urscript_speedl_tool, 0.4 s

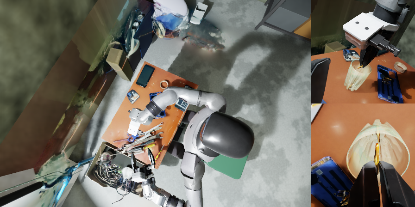R -84 844 91, 1 100 1, -94 1 35, 3. L -68 742 -76, -25 1 97, 91 -34 24, 77. Camera 933, 0 98 21, 100 0 0

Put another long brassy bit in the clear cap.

speedl(in_tool([-0.001, 0.000, 0.052, 0.00, 0.00, 0.00]), a=5) # right
rq_move(255) # right
speedl(in_tool([0.000, 0.000, 0.000, 0.00, 0.00, 0.00]), a=5) # left
rq_move(10) # left
